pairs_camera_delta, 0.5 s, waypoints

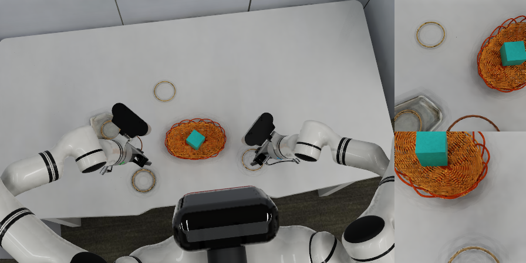R 182 58 1360, -21 9 97, 61 -76 21, 5. L -155 57 1234, 18 5 98, 79 59 -17, 3. Camera 1366, 0 -27 -96

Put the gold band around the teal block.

R: position x=-118 y=-60 z=-51 rotation rx=+1.2 ry=+0.1 rz=-0.5 grip=-5 | L: position x=+0 y=+0 z=+0 grip=-3
